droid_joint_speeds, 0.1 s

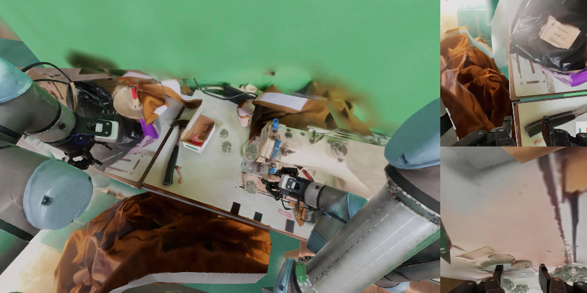R joints 54 -60 157 -199 -36 -75, 443 -198 19, 58 58 -57, -71 71 1, 47. L joints 69 -107 118 -110 -86 97, 427 302 264, 17 0 -99, 88 -46 15, 40. Camera 144 -5 756, 51 -2 -86, -4 -100 0

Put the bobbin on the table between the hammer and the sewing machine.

[0.00, 0.00, 0.00, 0.00, 0.00, 0.00, 0.47, 0.00, 0.00, 0.00, 0.00, 0.00, 0.00, 0.55]
